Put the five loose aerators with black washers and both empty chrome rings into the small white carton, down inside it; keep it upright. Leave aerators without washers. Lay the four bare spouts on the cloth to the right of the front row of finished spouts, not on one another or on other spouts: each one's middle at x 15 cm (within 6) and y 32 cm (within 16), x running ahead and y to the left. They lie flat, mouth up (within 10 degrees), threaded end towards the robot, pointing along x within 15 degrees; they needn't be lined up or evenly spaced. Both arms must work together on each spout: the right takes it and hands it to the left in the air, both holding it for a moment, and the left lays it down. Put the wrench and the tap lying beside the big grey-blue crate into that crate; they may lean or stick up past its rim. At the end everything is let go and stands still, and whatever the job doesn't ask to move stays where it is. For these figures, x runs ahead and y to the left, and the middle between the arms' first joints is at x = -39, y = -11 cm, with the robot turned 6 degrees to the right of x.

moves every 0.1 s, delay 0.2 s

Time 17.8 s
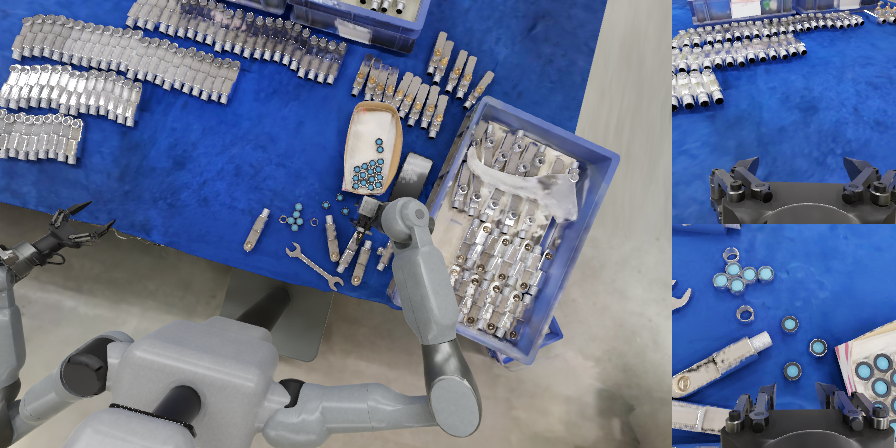C588 R513747270469594512532499595044e556658174 L336734272551557564580496440089e300702138

R499502499
R499501499
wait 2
R496511501
R492522502
R489529501
R488531501
R491524500
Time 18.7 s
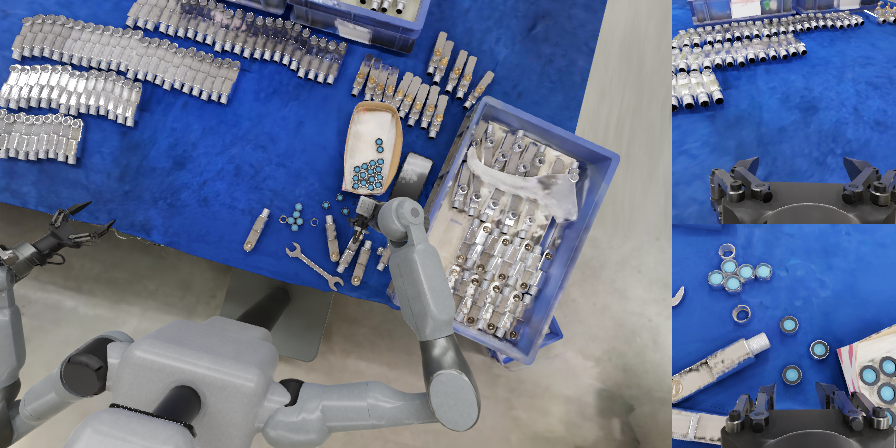C588 R510756271469594512532498595044e556660176 L336734272551557564580496440089e300702138

R494516499
R497508500500500500460
R498503500500500500460e497494503
R499501500500500500469e497493502
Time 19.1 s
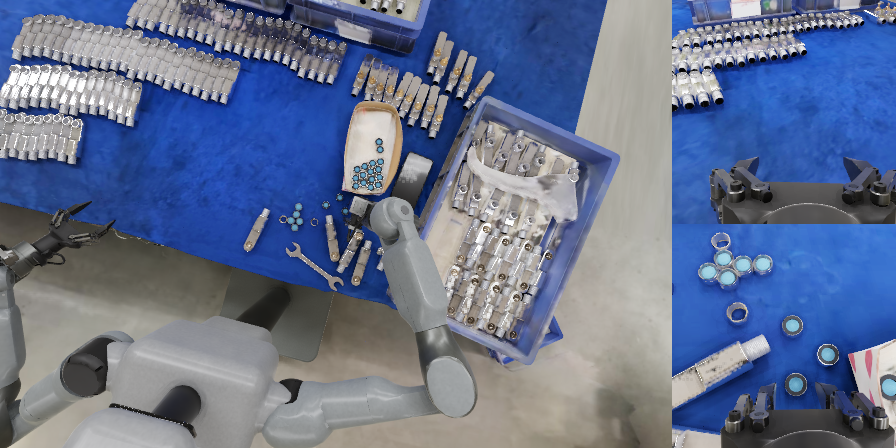C588 R508761271469594512532499595032e556661179 L336734272551557564580496440089e300702138

R501500500500500499478
R501500500500500500478
R501500500500500500478
hold
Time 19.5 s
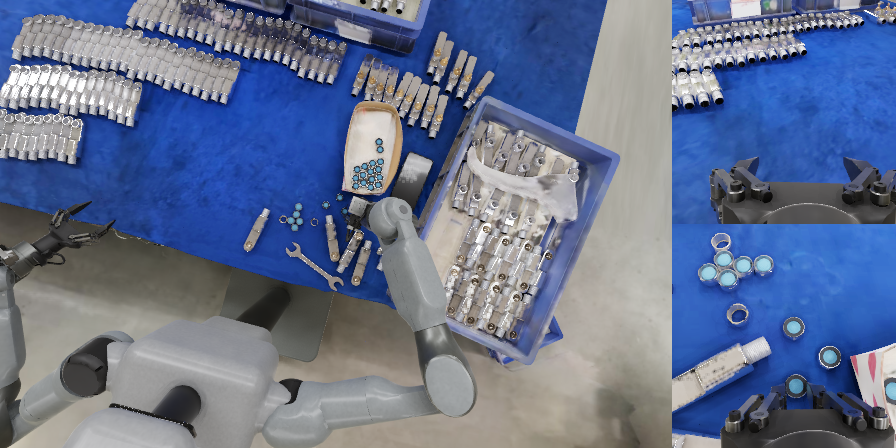C588 R507762271469594512532499595023e555659179 L336734272551557564580496440089e300702138

hold
R501491500
R501483500
R502462506
R502447509501502500490
R505439521503504500490
R507439527503506501490
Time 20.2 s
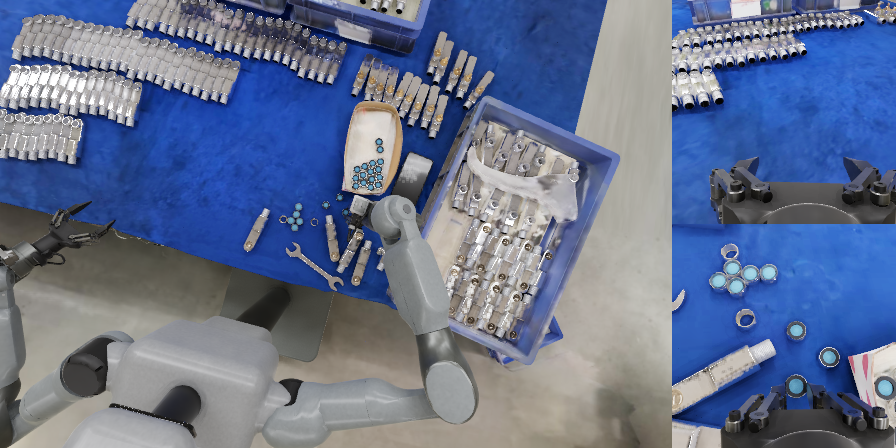C588 R508747272469594511534500594023e554655179 L336734272551557564580496440089e300702138

R512452540503509501490
R516464551503511501490e480476528
R518486557502512500490e477483538
R521500560502512498490
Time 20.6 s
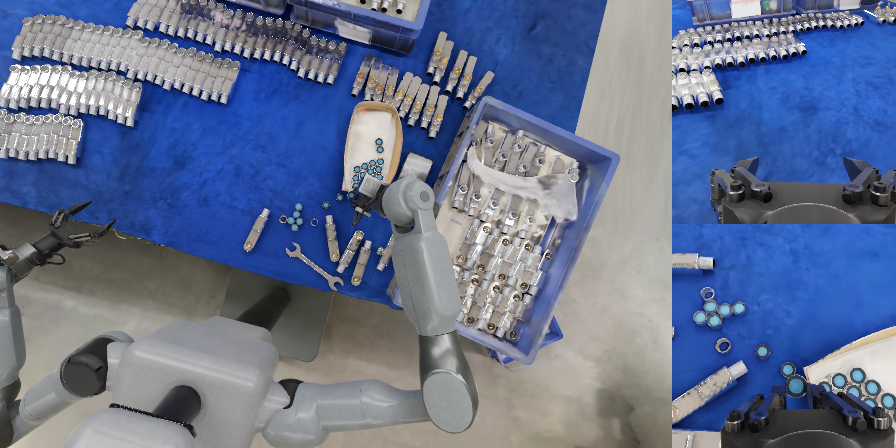C588 R512730285467593517545499589023e550650184 L336734272551557564580496440089e300702138

R518514557501510499490
R517521557500509499490
R515527555500508499490
R513531554500507499490
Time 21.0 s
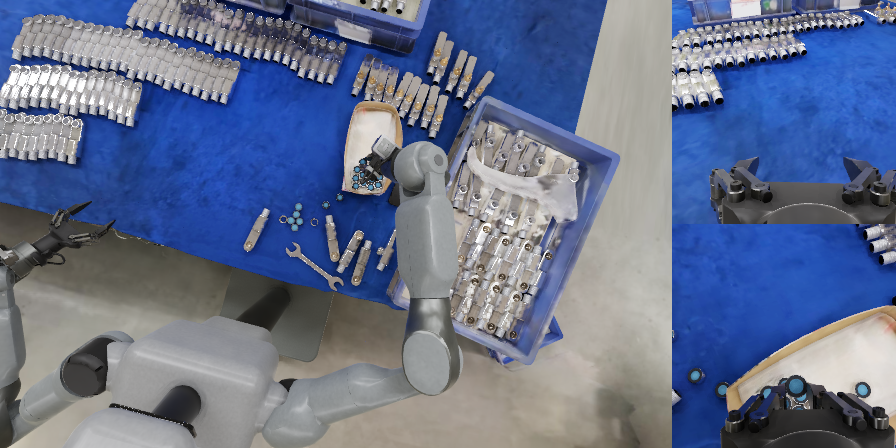C588 R521733309473593524558496581023e541650200 L336734272551557564580496440089e300702138

R511534546500506499490
R508536540500505499490
R504531526500503500490
R501525515
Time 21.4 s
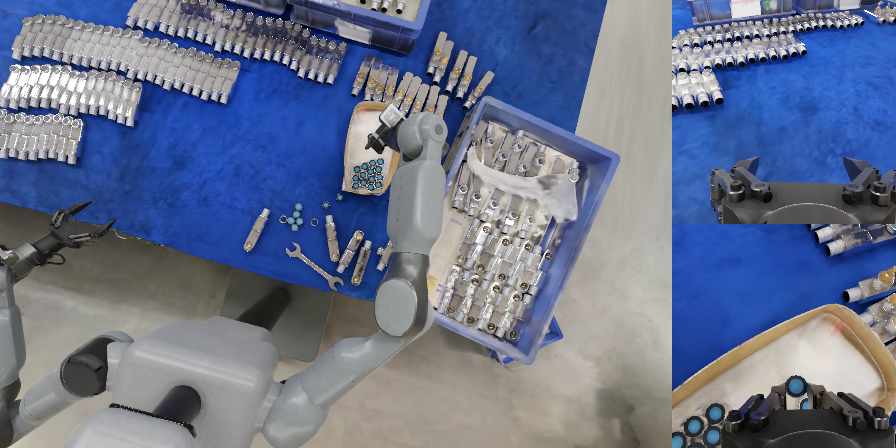C588 R527746329477593528566494575023e531660218 L336734272551557564580496440089e300702138

R499515507e491508510
R498508503e494501505
R501504501500500499514
R501501501500501499512
